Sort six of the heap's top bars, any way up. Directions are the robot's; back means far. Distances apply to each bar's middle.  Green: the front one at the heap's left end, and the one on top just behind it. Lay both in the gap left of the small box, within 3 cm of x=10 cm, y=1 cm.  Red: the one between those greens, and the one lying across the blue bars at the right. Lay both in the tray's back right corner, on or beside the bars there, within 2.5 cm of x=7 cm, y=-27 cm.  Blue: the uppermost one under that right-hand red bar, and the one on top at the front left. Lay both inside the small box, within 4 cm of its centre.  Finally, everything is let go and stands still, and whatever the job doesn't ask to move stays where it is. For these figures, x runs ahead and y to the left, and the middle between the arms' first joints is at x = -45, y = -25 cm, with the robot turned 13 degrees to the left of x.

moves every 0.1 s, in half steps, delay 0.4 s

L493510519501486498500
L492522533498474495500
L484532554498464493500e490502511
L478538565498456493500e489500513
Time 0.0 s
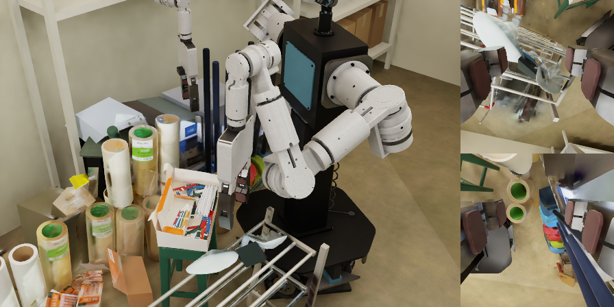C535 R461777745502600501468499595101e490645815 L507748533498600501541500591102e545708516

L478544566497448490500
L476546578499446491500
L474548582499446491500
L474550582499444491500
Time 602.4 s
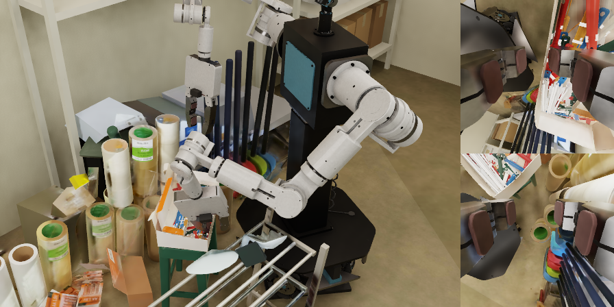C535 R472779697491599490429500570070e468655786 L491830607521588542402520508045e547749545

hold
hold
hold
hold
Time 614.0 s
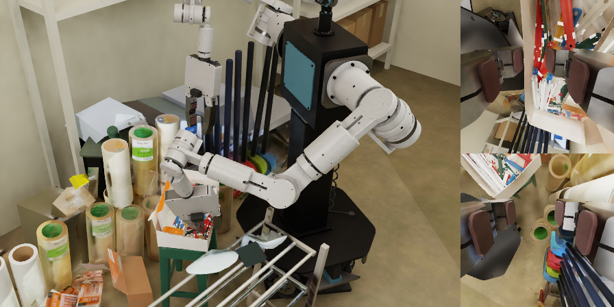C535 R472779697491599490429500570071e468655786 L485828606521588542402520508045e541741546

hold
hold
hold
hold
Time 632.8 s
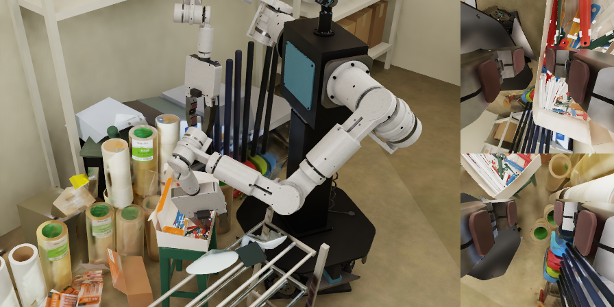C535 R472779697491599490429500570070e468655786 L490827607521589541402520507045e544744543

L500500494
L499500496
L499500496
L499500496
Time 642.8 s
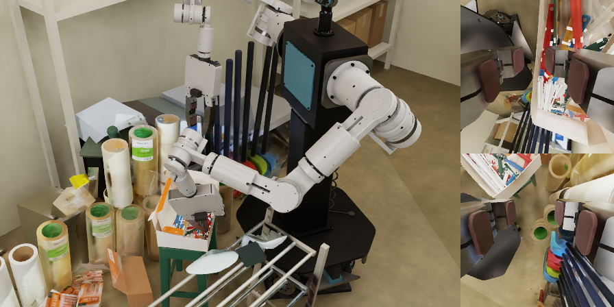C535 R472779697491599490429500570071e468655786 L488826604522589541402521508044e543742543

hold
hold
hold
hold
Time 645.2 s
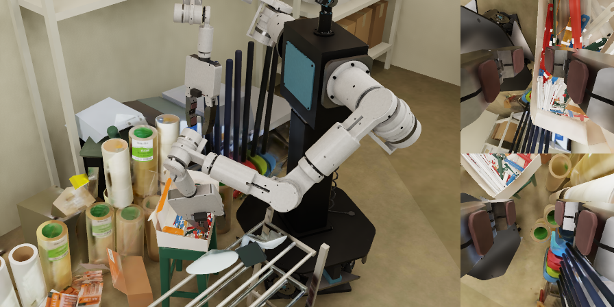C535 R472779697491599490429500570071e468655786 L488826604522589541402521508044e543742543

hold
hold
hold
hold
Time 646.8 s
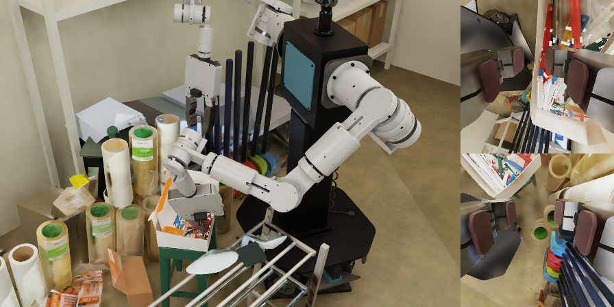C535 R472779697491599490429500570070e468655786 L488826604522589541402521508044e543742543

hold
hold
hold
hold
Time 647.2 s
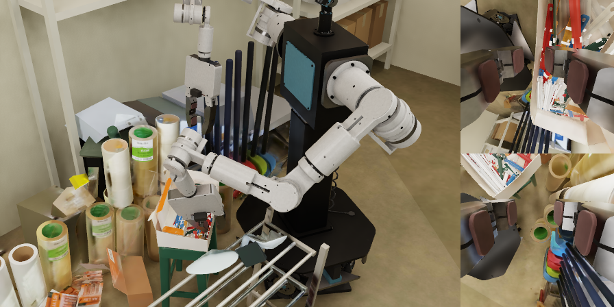C535 R472779697491599490429500570070e468655786 L488826604522589541402521508044e543742543

hold
hold
hold
L499500502
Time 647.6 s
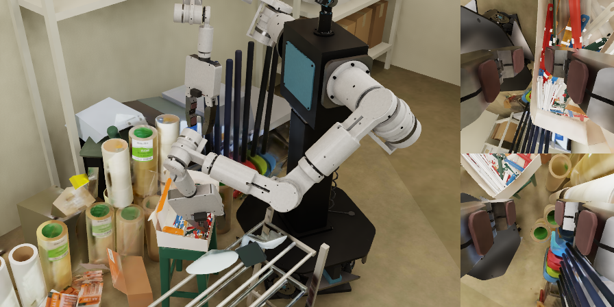C535 R472779697491599490429500570071e468655786 L488826604522589541402521508044e543742543

L497500503
L497500503
L497498503
L497498503
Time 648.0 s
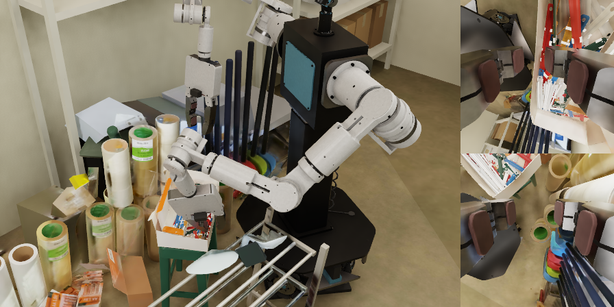C535 R472779697491599490429500570070e468655786 L488826604522589541402521508044e543742543

L497500503
L497500503
L497500503
L497500503
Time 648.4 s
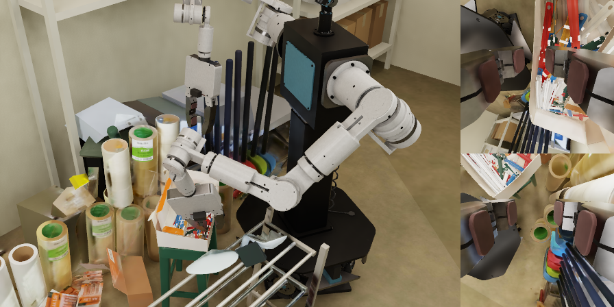C535 R472779697491599490429500570070e468655786 L487826605522589541402521507044e542741544

L497502503
L497502503
L497500503
L496500501
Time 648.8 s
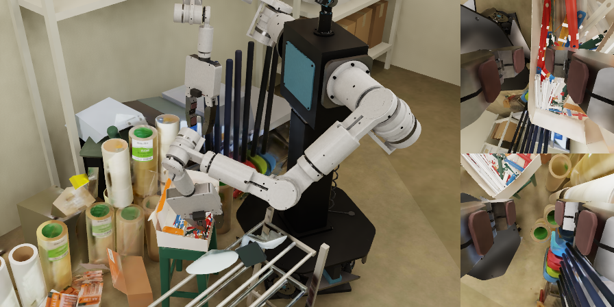C535 R472779697491599490429500570071e468655786 L486826605522589541402521507045e542741544

L496502501
L497502501
L497500503
hold
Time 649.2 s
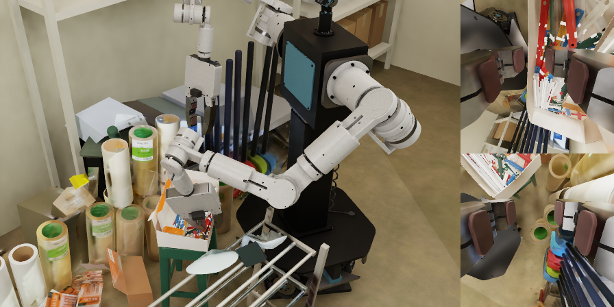C535 R472779697491599490429500570070e468655786 L485826606522588541402520507045e541740545

hold
hold
hold
hold
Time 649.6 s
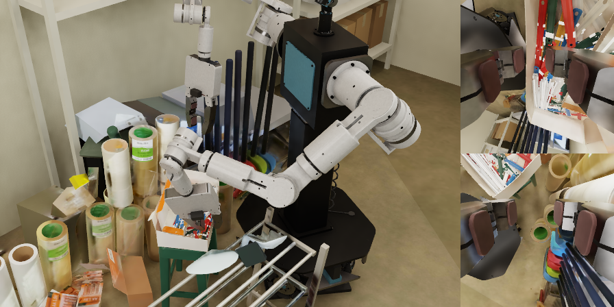C535 R472779697491599490429500570070e468655786 L485827606522588541402520508045e540740546

hold
hold
hold
hold
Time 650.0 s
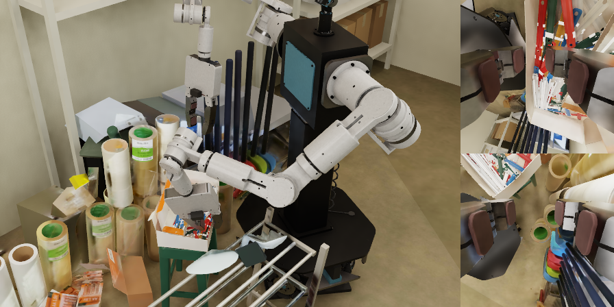C535 R472779697491599490429500570071e468655786 L485827606522588541402521508045e540740546

hold
hold
hold
hold
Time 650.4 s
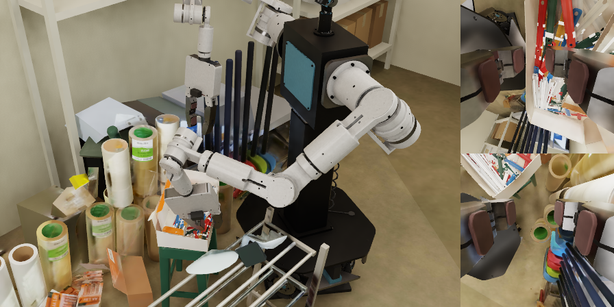C535 R472779697491599490429500570070e468655786 L485827606522588541402521508045e540740546

hold
hold
hold
hold
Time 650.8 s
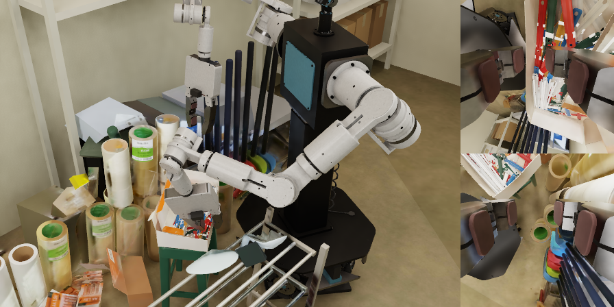C535 R472779697491599490429500570070e468655786 L485827606522588541402521508045e540740546

hold
hold
hold
hold
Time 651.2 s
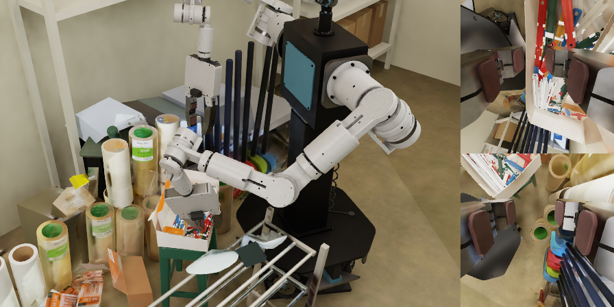C535 R472779697491599490429500570071e468655786 L485827606522588541402521508045e540740546

hold
hold
hold
hold
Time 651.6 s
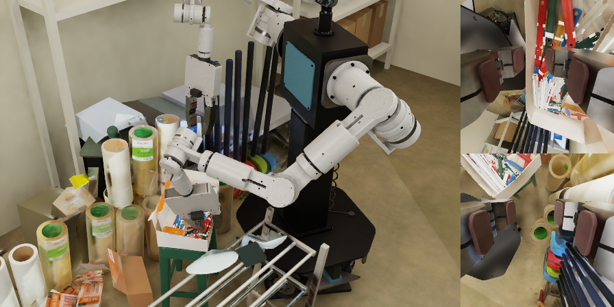C535 R472779697491599490429500570070e468655786 L485827606522588541402521508045e540740546

hold
hold
hold
hold
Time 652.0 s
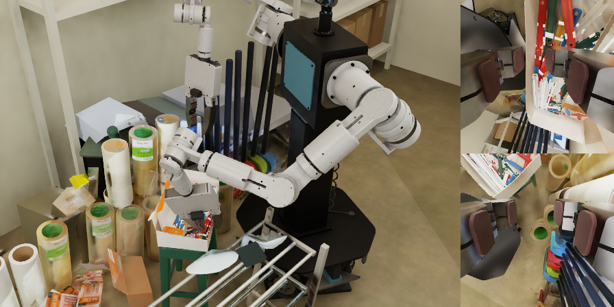C535 R472779697491599490429500570070e468655786 L485827606522588541402521508045e540740546

hold
hold
hold
hold
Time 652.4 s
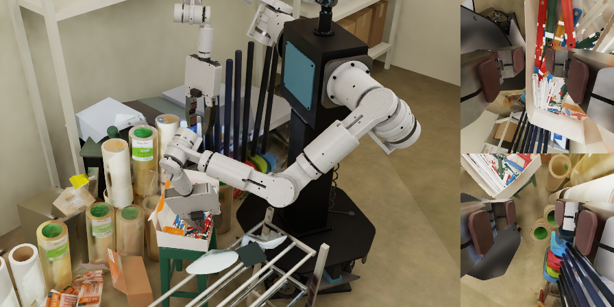C535 R472779697491599490429500570071e468655786 L485827606522588541402521508045e540740546

hold
hold
hold
hold
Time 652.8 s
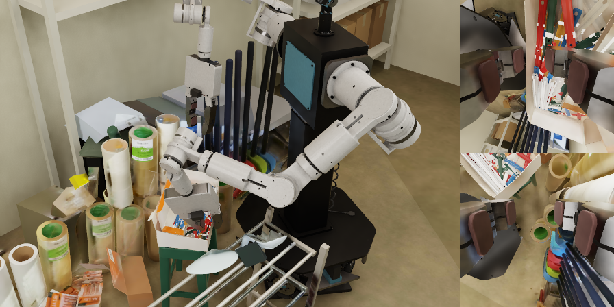C535 R472779697491599490429500570070e468655786 L485827606522588541402520508045e540740546

hold
hold
hold
hold
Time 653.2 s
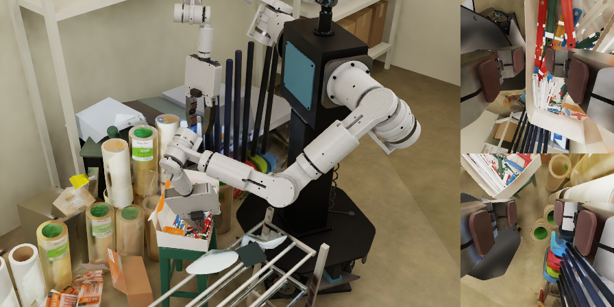C535 R472779697491599490429500570070e468655786 L485827606522588541402520508045e540740546

hold
hold
hold
hold
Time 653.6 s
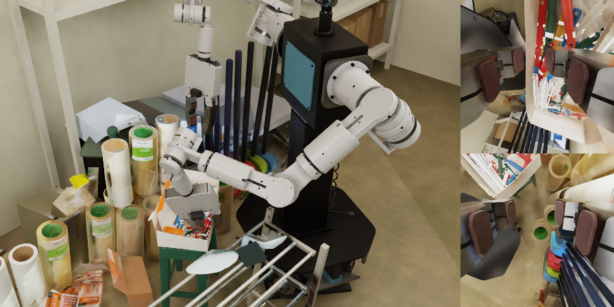C535 R472779697491599490429500570071e468655786 L485827606522588541402520508045e540740546

hold
hold
hold
hold
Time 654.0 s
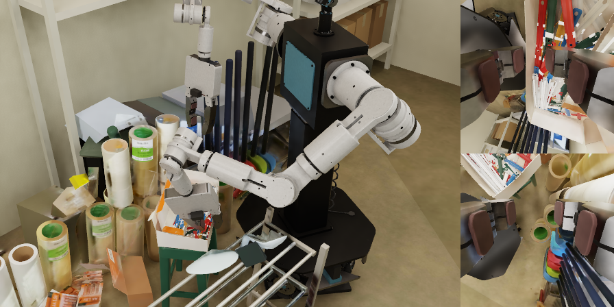C535 R472779697491599490429500570070e468655786 L485827606522588541402520508045e540740546

L511500506495502502510
L520500514489504507510
L524504517484508509500
L522508515479510511500
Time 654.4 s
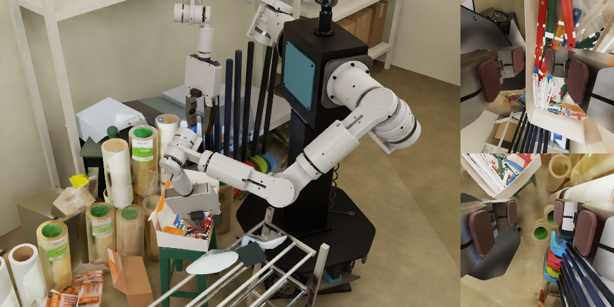C535 R472779697491599490429500570070e468655786 L485827606522588541402520508045e541740546

L517506511483508511508
L516504510488506509500
L509504505492504504500
L503502503
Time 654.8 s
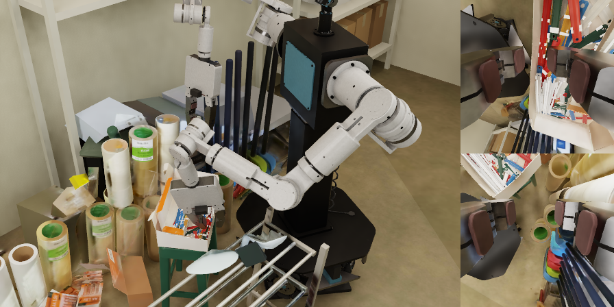C535 R472779697491599490429500570071e468655786 L487827608518593532402516509051e542744546

L500500500500500500507
hold
hold
L500500500500500500507
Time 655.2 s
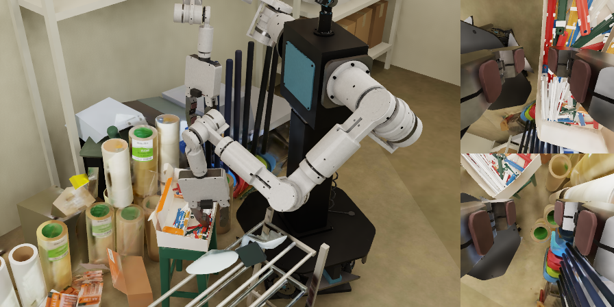C535 R472779697491599490429500570070e468655786 L490828610514596524401512511052e543746548

hold
hold
hold
L500500500500500500507
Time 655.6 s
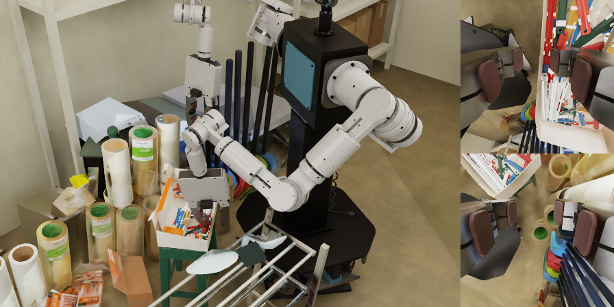C535 R472779697491599490429500570070e468655786 L490828611514596524401512511055e543746548

hold
hold
L500500500500500500506
hold
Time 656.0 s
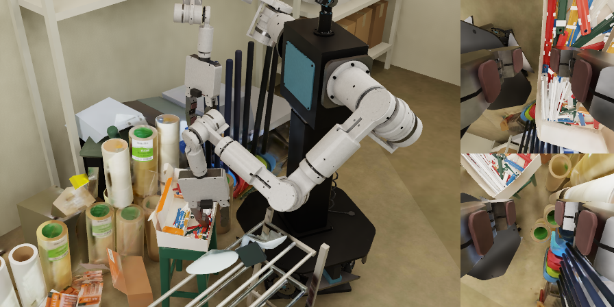C535 R472779697491599490429500570071e468655786 L490828611514596524401512511054e543746548

hold
hold
L500500500500500500508
hold
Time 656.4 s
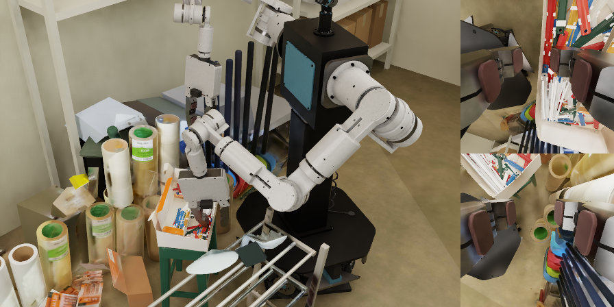C535 R472779697491599490429500570070e468655786 L490828611514596524401512511053e543746548

hold
L500500500500500500506
L500500500500500500505
hold
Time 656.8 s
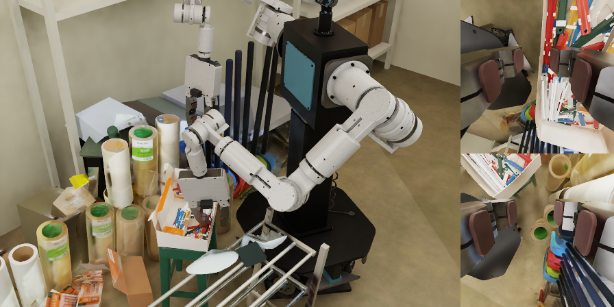C535 R472779697491599490429500570070e468655786 L490828611514596524401512511050e543746548

hold
L500500500500500500508
hold
hold
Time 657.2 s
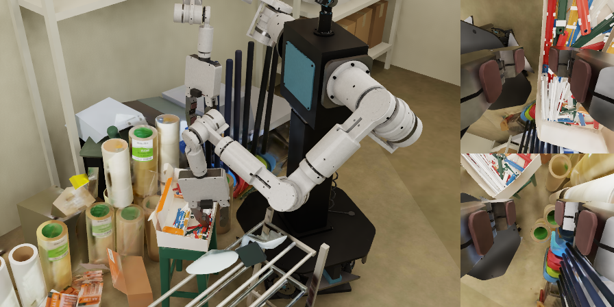C535 R472779697491599490429500570071e468655786 L490828611514596524401512511048e543746548

L500500500500500500505
L500500500500500500506
hold
hold
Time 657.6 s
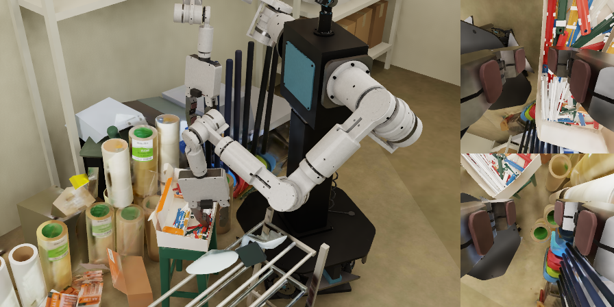C535 R472779697491599490429500570070e468655786 L490828611514596524401512511048e543746548

L500500500500500500508
hold
hold
hold
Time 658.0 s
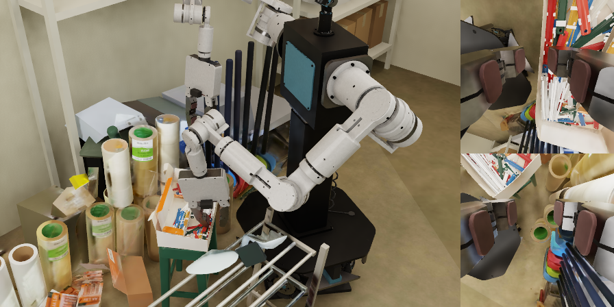C535 R472779697491599490429500570070e468655786 L490828611514596524401512511051e543746548

L500500500500500500506
hold
hold
L500500500500500500507
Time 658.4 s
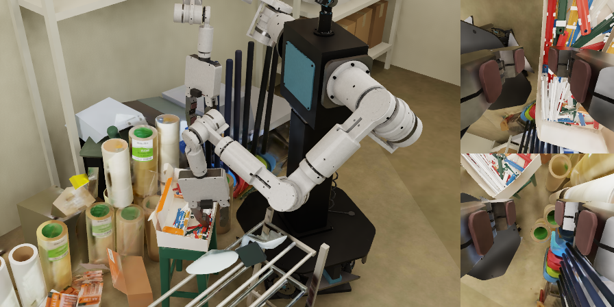C535 R472779697491599490429500570071e468655786 L490828611514596524401512511052e543746548

hold
hold
hold
L500500500500500500508
